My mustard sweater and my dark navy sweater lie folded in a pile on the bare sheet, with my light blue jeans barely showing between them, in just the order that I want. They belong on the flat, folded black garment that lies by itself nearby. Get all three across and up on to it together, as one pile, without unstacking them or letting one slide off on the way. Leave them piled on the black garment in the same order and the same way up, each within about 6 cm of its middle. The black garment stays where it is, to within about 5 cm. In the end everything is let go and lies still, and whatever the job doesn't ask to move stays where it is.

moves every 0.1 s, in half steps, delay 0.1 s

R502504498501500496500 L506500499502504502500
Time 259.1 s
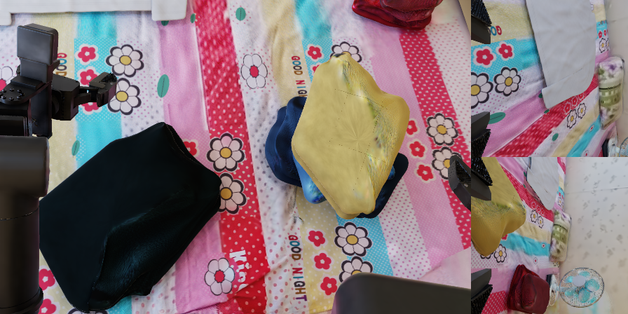C567 R630646320468527591594500533083e641661189 L462678360518557580598497480083e459660235

R502508498501500492500 L513502498501506504500
R503518496501498484500 L528506493502514509500
R503524494502498476500e532450449 L540508493504520513500
R504534491504498470500e536434438 L551512489505526517500
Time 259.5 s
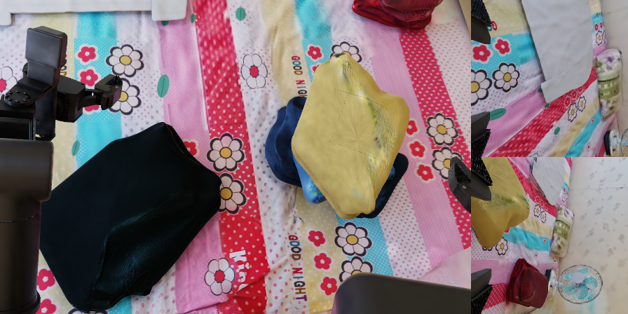C567 R632647320472528592594487532083e643656184 L467678360522556580596503471083e456659233

R510546488503500464500 L561514487507532518500
R508548487503500464500 L564516486506534520500
R505546487502498466500 L564518486506532522500
R507546487502498466500e528446473 L566514486506534522500
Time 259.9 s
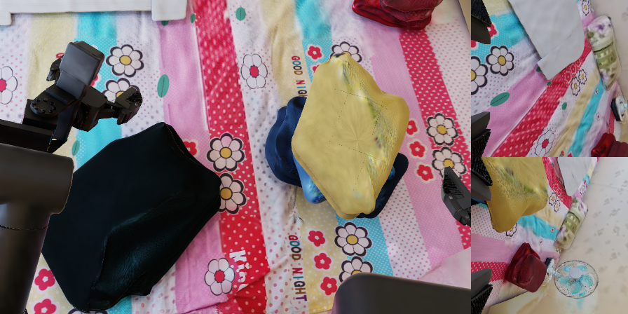C567 R636655318481530594587460530083e649645174 L479680358532556577585518451083e451657229

R508546489503500464500e530448479 L566516484506534520500
R508548487503500464500 L564514486508532520500
R507546487502498466500 L566514486506534520500
R508546489502496466500 L568512486506534522500
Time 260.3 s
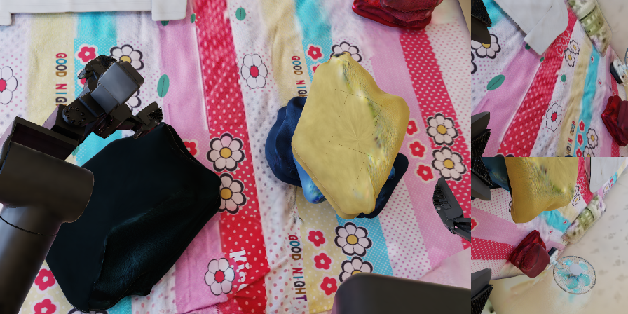C567 R639662317491530595573437527083e654636171 L493682354542557570567532433083e447653229

R508544491502494468500 L563512489508532522500
R506544491501486472500 L563514488508534520500
R505542493501480474500 L561514489506534520500
R509542496498474477500 L555512490509532518500
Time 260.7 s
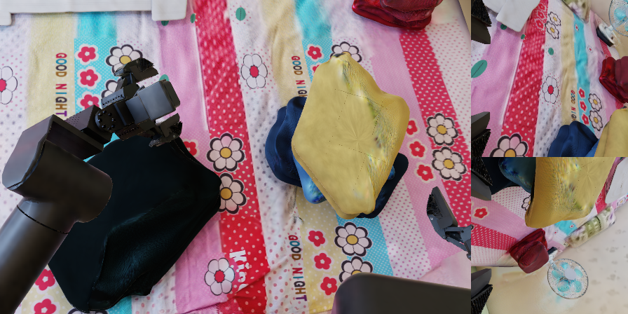C567 R639670315488530595554422531083e659630172 L506685352550560563544545422083e445650232

R510538500498470479500 L554510494511532516500
R512538500498468477500 L548514495511534516500
R512538500498468479500 L543512496514534515500
R512538500498468479500 L539510497514532513500
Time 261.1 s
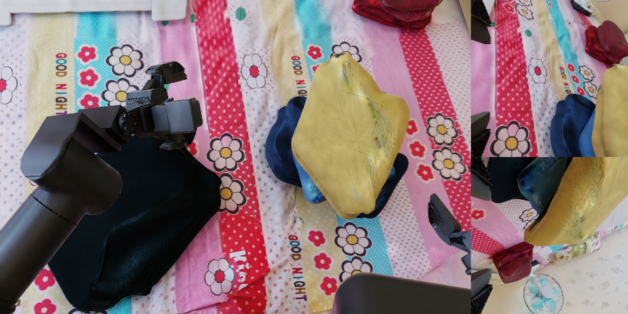C567 R640676316471533590533415542083e667625178 L517686351558560555519556419083e446648237

R512536500498468479500 L539512497514534513500
R512536500498468479500 L541510500516534513500
R512536500498468479500 L539510499516532513500
R512534500500468480500 L541510500514534511500
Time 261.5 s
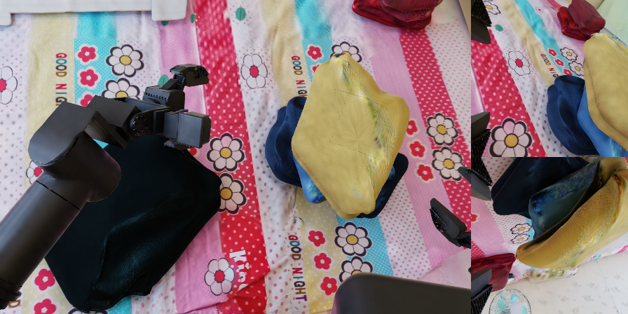C567 R641684315455540580509413548083e676621189 L525688350565560547494566425083e448647243

R512532502500468480500 L541510500514534511500
R511534504500468480500 L538510501514532513500
R511532504500468480500 L541510500514534513500
R512534502500468480500 L541508500516534513500
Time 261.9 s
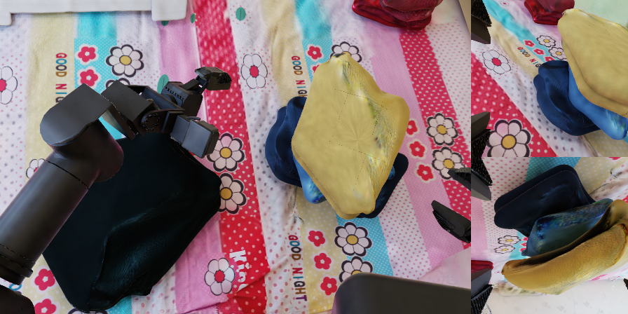C567 R642690315443547568484413547083e682617202 L534690350570561536471571436083e452646251

R510534502500468480500 L538508501516532513500
R510534502498468479500 L540508501514532511500
R508532501498468479500 L540508501514534511500
R508528501499472484500 L540508501516534513500
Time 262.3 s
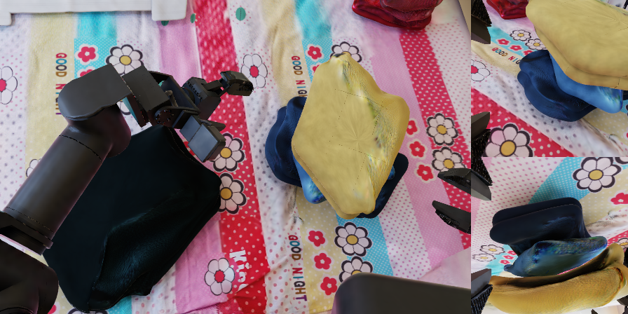C567 R643697316437556553460417540083e685613216 L542692349573564525451574454083e459643260

R508524500498478487500 L538508501516532513500
R506516499498488491500 L524504501509520508500
R502508498499494496500 L518502501507516505500
R500506498501494496500 L520506502509520508500
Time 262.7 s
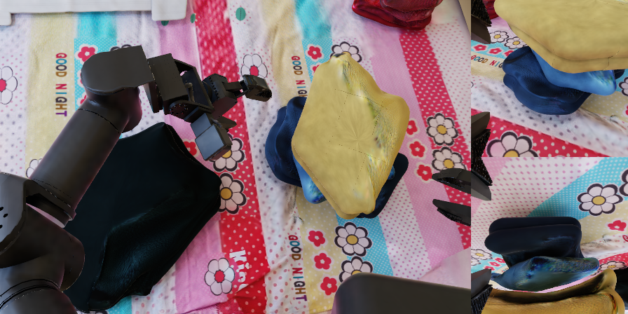C567 R644700316435561546451421536083e686609225 L548693349572567518440574470083e466639269

R502506498 L524504501509520508500
L514500501505512505500
L510504502503508505500
L512506500506510503500
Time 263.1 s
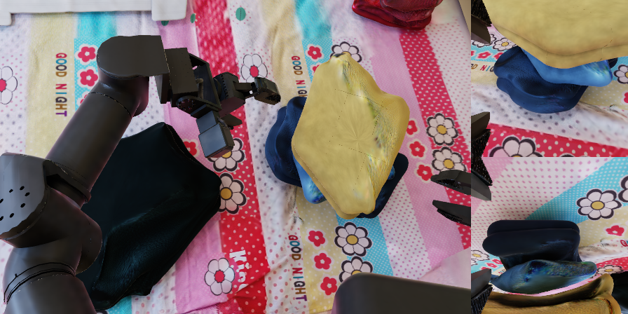C567 R644701315435561545450421535083e686609226 L552694349571569514434572480083e471636274

L514502499506512503500
L510504500505510505500
L510502502505510505500
L510502500503510505500
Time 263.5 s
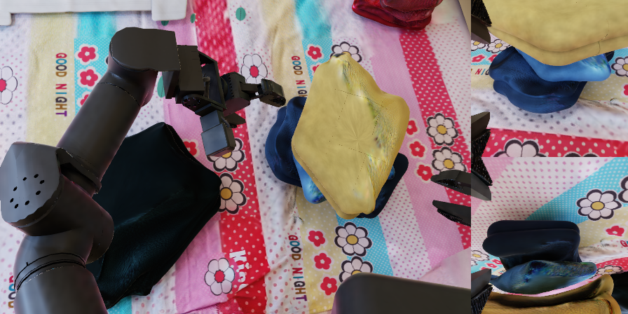C567 R644701315435561545450421535083e686609226 L554694349571570511431571488083e475634276

L506502501
hold
hold
hold
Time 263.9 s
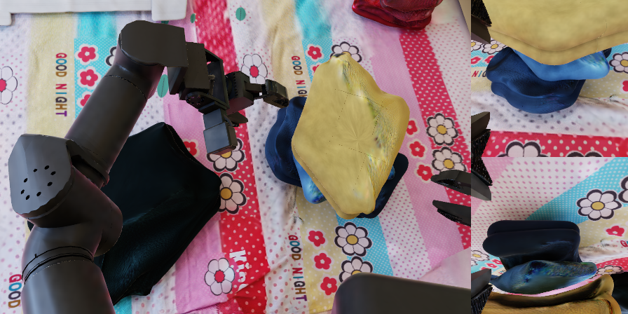C567 R644701315435561545450421535083e686609226 L555695349570571510430570490083e477632278

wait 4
R495502505497498495460
R490506510493500493460
R478510520490500486460
R469516527487500481460
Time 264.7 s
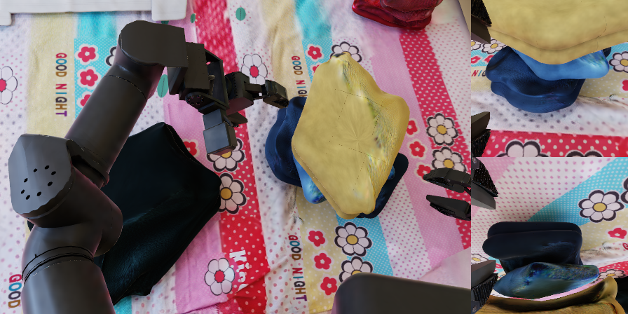C567 R643703318439568542445426539048e686608229 L555695349570571510430570490083e477632278

R475508516492500488467
R480512508493500493477
R482516511493500493487
R477514512493498493495
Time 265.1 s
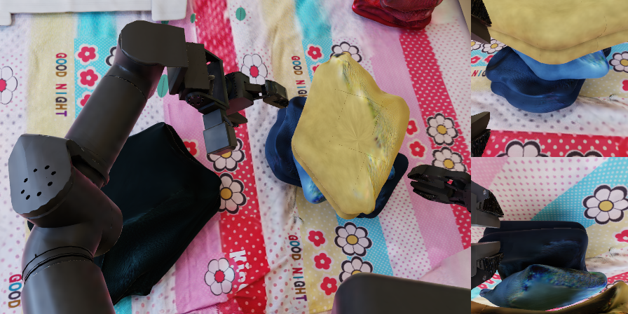C567 R638704323445574539439433542016e686605235 L555695349570571510430570490083e477632278

R485514505495500495500
R489514502
R490514500
R490514500498500498500
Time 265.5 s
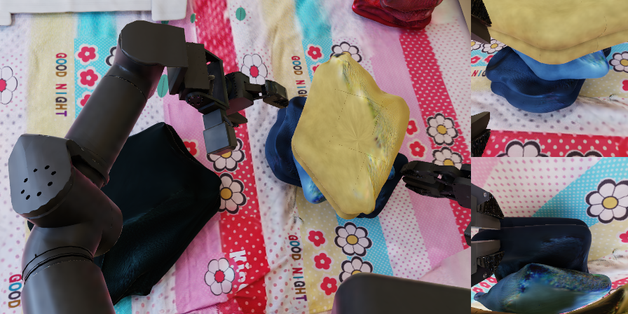C567 R636707324447576538438435544015e685603240 L555695349570571510430570490083e477632278

R490512500
R490508498
R492508499
R492510500
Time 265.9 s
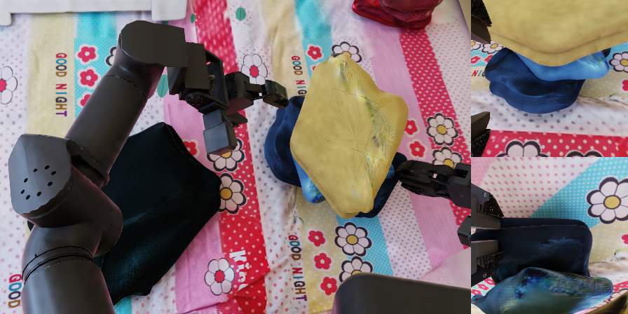C567 R635708325448577538437436544015e684603242 L555695349570571510430570490083e477632278

R494508497
R497504493
R499502494
R499502496
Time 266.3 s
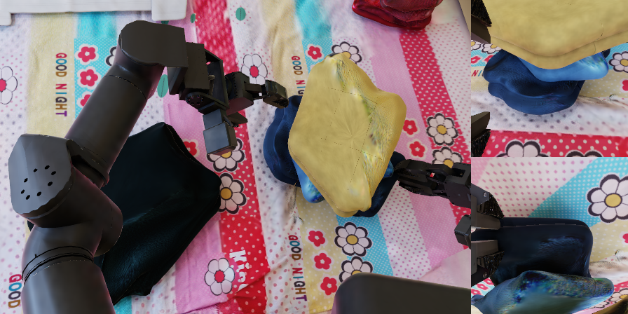C567 R634709325448577538437436544015e684602243 L555695349570571510430570490083e477632278

R499504496
R499502496
R499502496
R499502496
R499502496
hold
R498502498498500500486
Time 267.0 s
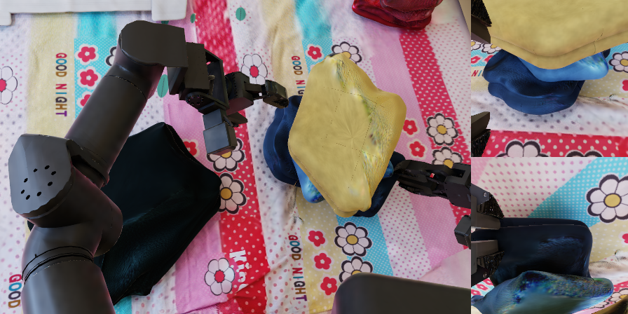C567 R634709325448577538437436544015e684602243 L555695349570571510430570490083e477632278

R498502498498500500486
R500502498498498500491
hold
hold
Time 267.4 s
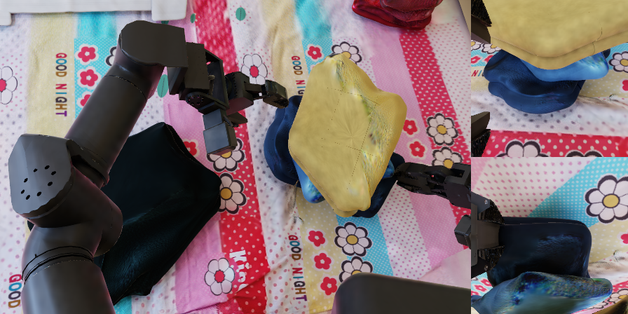C567 R634709325448577536437436544000e684602244 L555695349570571510430570490083e477632278

hold
hold
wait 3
R504486499502502500514
R509474496504502501514
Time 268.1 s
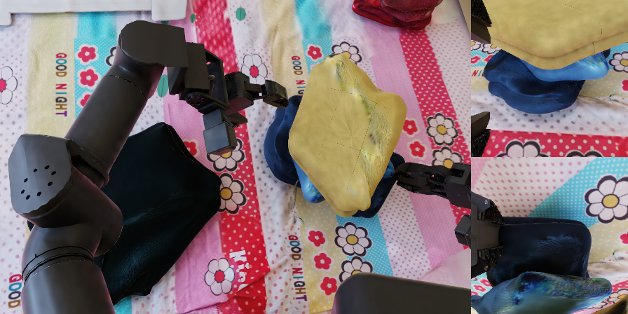C567 R635709324448577536437437545002e684603242 L555695349570571510430570490083e477632278

R511468496504502501512
R510466500504502501505
R505478505
R502488509
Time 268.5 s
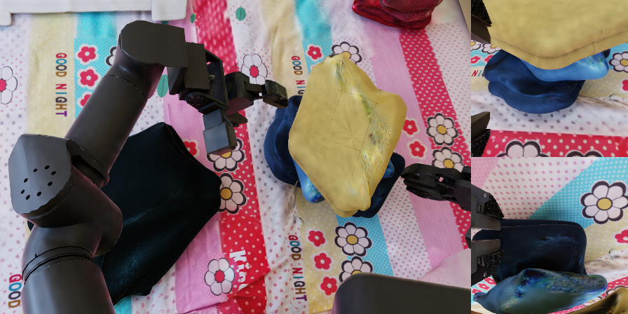C567 R637705322448577537438436545013e685605235 L555695349570571510430570490083e477632278

R500492508
R501494506
R501494506
R501494506
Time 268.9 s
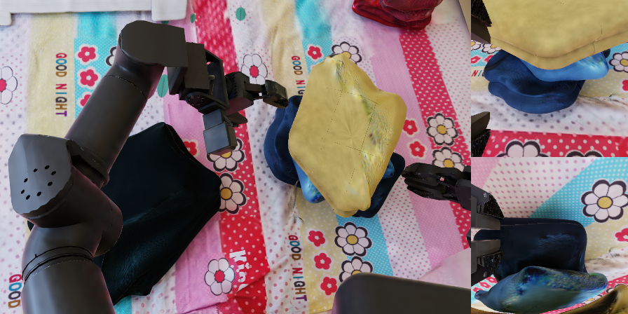C567 R637704322448576538438436545013e686605235 L555695349570571510430570490083e477632278

R501496504
hold
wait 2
R498504502
R495508503
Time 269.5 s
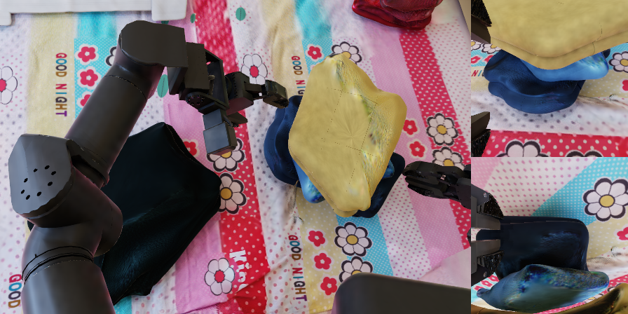C567 R637704323448576538438435544013e685605236 L555695349570571510430570490083e477632278

R489514506
R487520506498498500500
R491516502
R498516502
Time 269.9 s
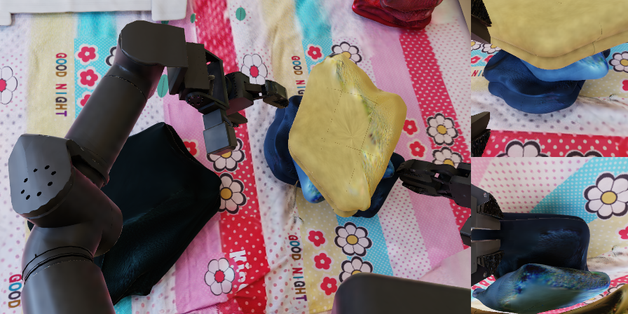C567 R634706325448576538437435543013e685603240 L555695349570571510430570490083e477632278

R495516503
R493514503
R495514503
R495514503
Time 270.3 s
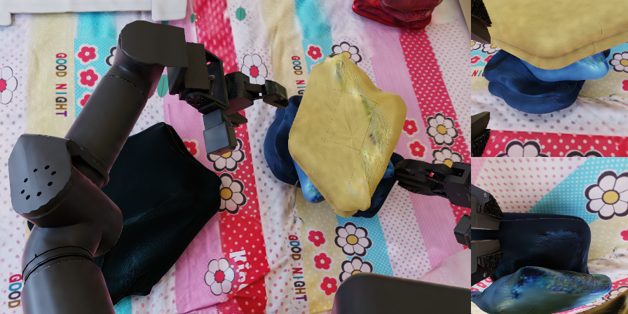C567 R633709326448576538437436544013e684602243 L555695349570571510430570490083e477632278

R495512503
R498506502
hold
hold
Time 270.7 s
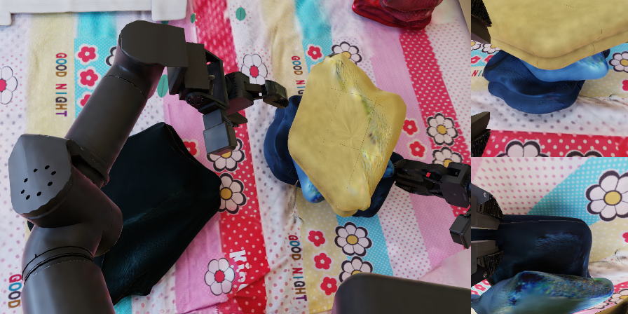C567 R633710326448577537437436544014e683602245 L555695349570571510430570490083e477632278

hold
hold
R498500500498500502486
R498500500498500502486
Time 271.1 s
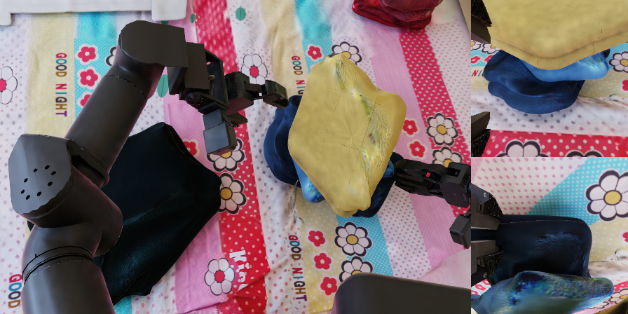C567 R633710326448577537437436544013e683602245 L555695349570571510430570490083e477632278

R500500500500500500488
R500500500500500500489
R498500500500500500489
hold
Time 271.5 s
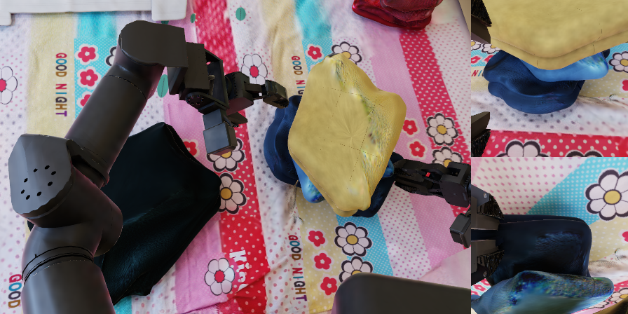C567 R633710326448577537437436544012e683602246 L555695349570571510430570490083e477632278

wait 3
R502496502500498500490
R505492507500494500490
R509488518500488500490
R514484531502484500490
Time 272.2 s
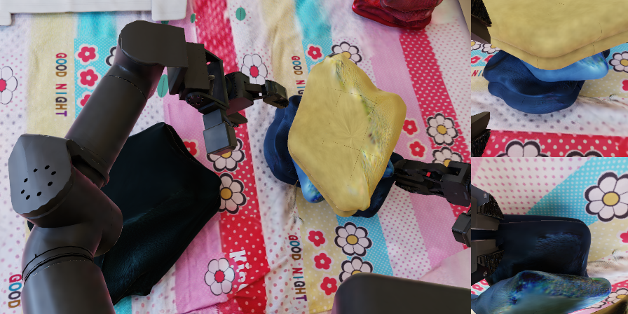C567 R633710326446577534435436542012e681601250 L555695349570571510430570490083e477632278

R519486542502480500490
R519490548502478500490
R517494550502478498490
R514498543500480498490
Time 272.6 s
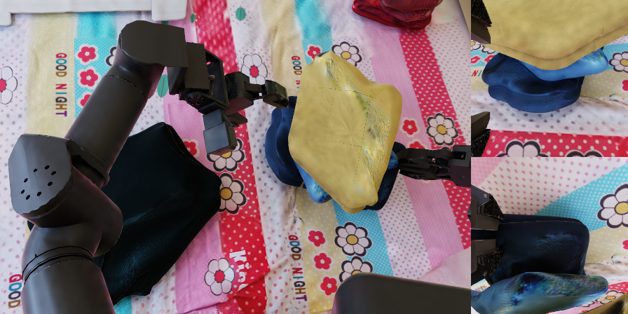C567 R635708334441577525430436530012e674599264 L555695349570571510430570490083e477632278

R512498533500486500490
R509498528502490500490
R508498524502492500490
R504496521500492500490
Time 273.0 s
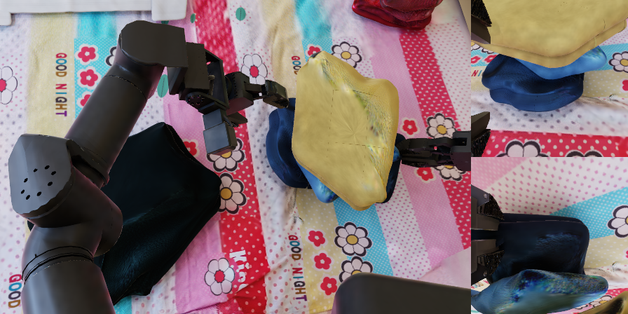C567 R637708339438577519427436523012e666601274 L555695349570571510430570490083e477632278

R502496521500494500490
R503496519502494500490
R503496519502494500490
R503496519502494500490
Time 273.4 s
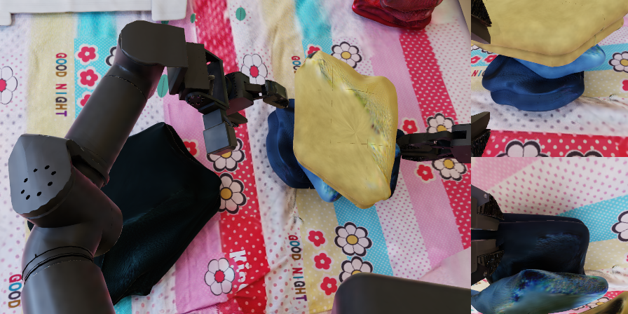C567 R637708341438577515426436519012e661604279 L555695349570571510430570490083e477632278

R501498514
R500498508
R501496506
R501496506
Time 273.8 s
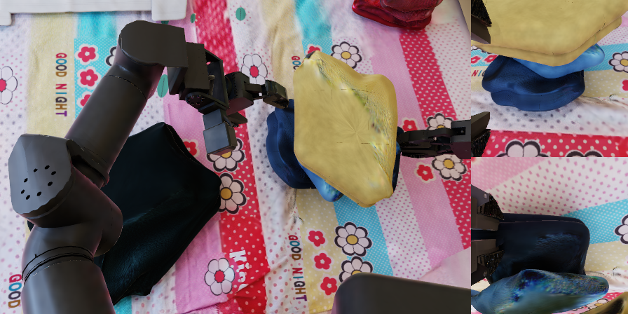C567 R637708343437577515425436518012e658605281 L555695349570571510430570490083e477632278

R501496504
R501494504
R499494504
R499496504
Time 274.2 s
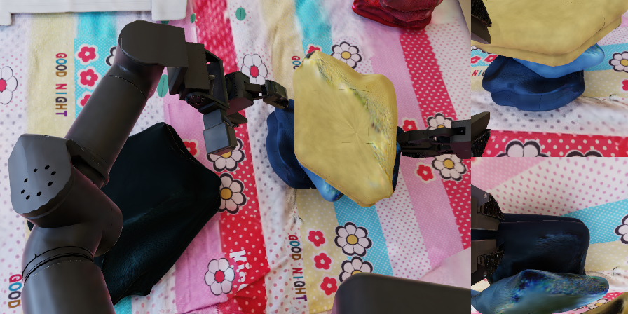C567 R637708343437577515425436518012e658605281 L555695349570571510430570490083e477632278

R499498504
hold
hold
hold
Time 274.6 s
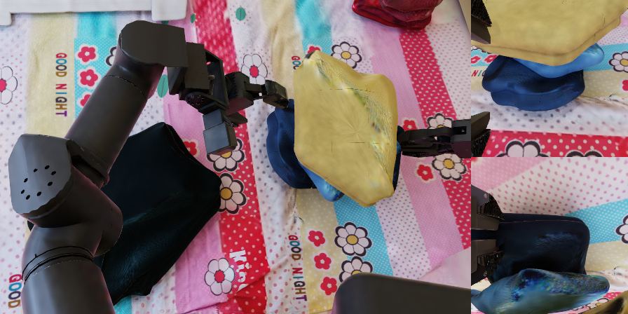C567 R637708343437577515426436518012e658605281 L555695349570571510430570490083e477632278

hold
hold
hold
L503510496500500500460
L507522495500500498460
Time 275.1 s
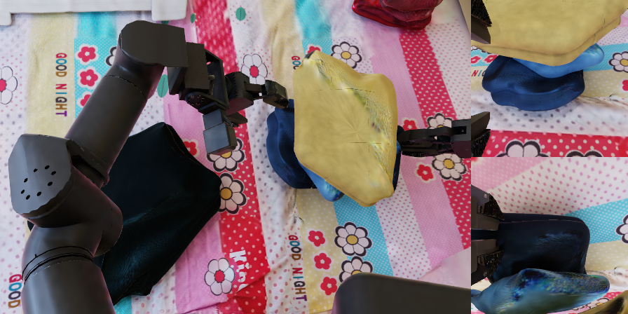C567 R637708343437577515426436518012e658605281 L555695349570571510430571490079e478633278

L516548489500502500460
L521564486500502500460
L517552485498502500467
L512544488498502502477
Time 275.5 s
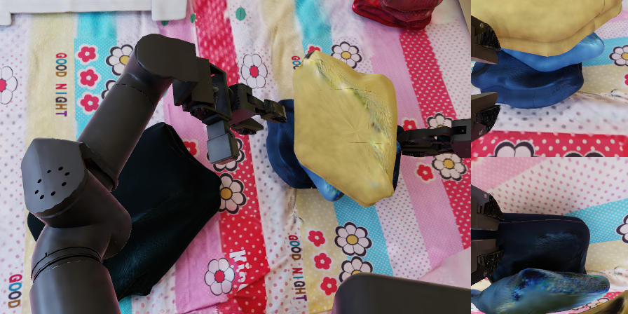C567 R637708343437577515426436518012e658605281 L559705347571570509430571491027e481634278

L515538495500502500488
L515534495
L509528496
L511522498
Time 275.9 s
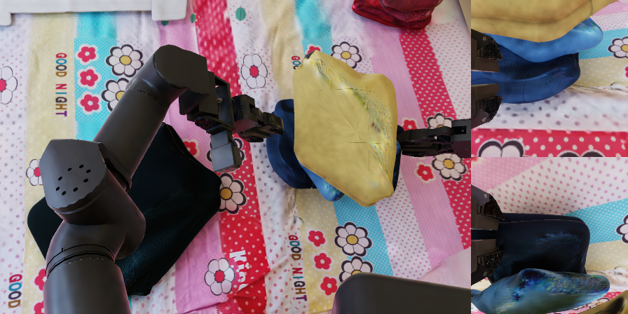C567 R637708343437577515426436518012e658605281 L562711346571570508431572492015e485635279

L511518498
L510514500
L513510498
L506510501
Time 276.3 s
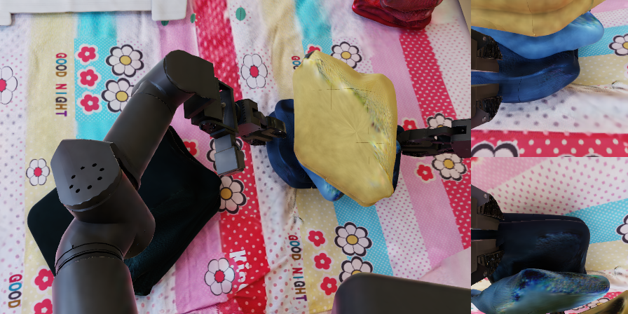C567 R637708343437577515426436518012e658605281 L564713346571570508431572492015e488635279

L506512501
L508514500
L504510499
L503506496
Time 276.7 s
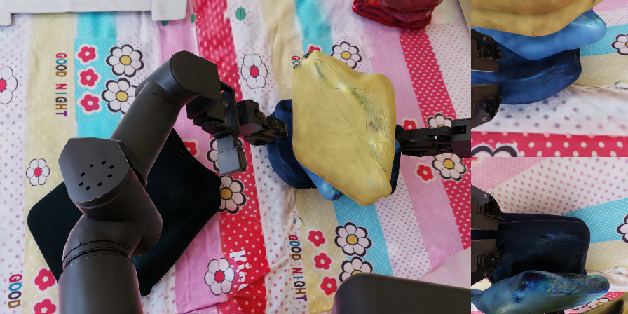C567 R637708343437576515426435518012e658605281 L565715346571570509431571492015e490635280

L503504496
L503504496
L503504496
L503504496
L503502496
L501502496
hold
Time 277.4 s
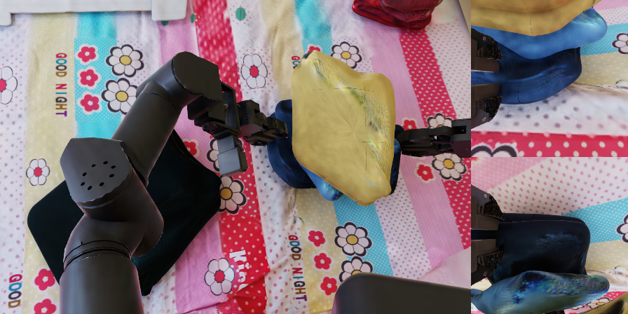C567 R637708343437576515426435518012e658605281 L565715346571570509430571492015e490635279

hold
hold
L500500498500500500486
L500500500500500500486
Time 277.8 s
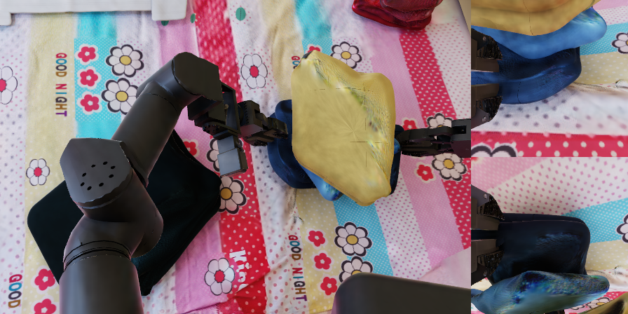C567 R637708343437576515426436518012e658605281 L565716346570570509430571492011e490635279

L502498500500500500490
L504496503
L504498503
L504498503
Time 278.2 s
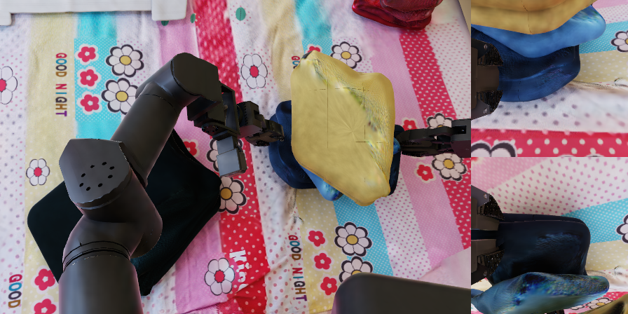C567 R637708343437576515426436518011e658605281 L565716346570571508430571492000e490635279

L504496503
L504496503
L504496503
L504496503
L504498501
L504498501
L504496501
L502496500
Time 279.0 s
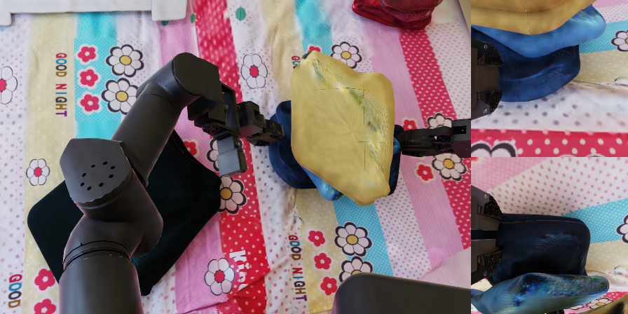C567 R637708343437576515426436518011e658605281 L565716346570571508430571492000e490635279

L502496502
L504498503
L502498502
hold
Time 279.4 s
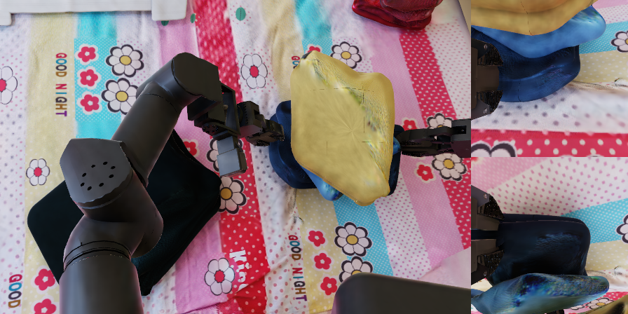C567 R637708343437576515426436518011e658605281 L565716346570571508430571492000e490635279

hold
hold
R500502500 L496494501500500500514
R500504500 L490490500500500500514
R500504500 L486488501500500500512
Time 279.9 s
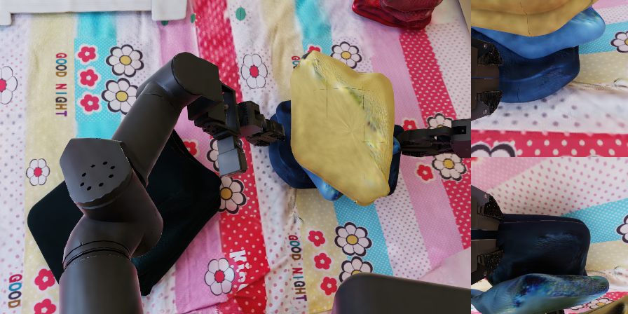C567 R637708343437576515426435518011e658605281 L565715345571570508430571492009e490635279

L483496505502500502505
R502504500 L484494507
R502506500 L483490505
R502506500 L480488506
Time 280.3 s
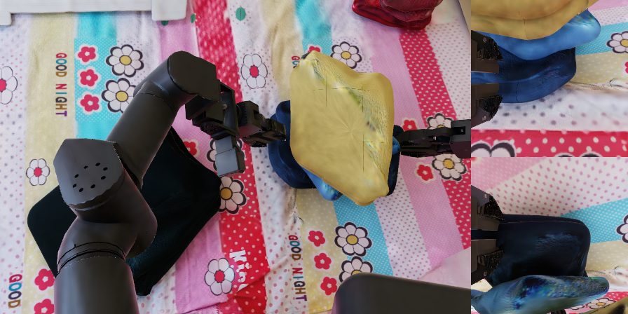C567 R637709343437576515426435518011e658606281 L563714345570571507430571493013e488635279

R502504500 L484490507
L489496506
L491498504
L491498504
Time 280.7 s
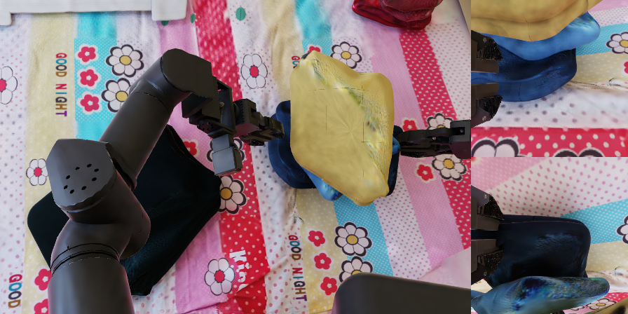C567 R637709343437576515426435518011e657606281 L562713345570571507430571493013e486635279

L491498506
L492498509
L493500507
L495500503
